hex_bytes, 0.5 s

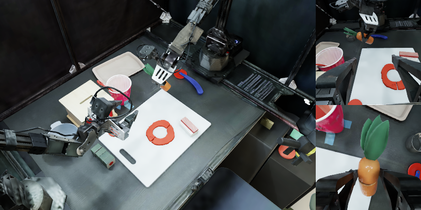R 8 766 730, -26 93 25, 49 -9 86, 37. L -102 679 526, 60 15 79, 79 4 -61, 62. Camera 867, 0 78 62, 100 0 0

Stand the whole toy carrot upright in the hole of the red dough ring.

6C05A273393BBDA63791F800800800800800800000
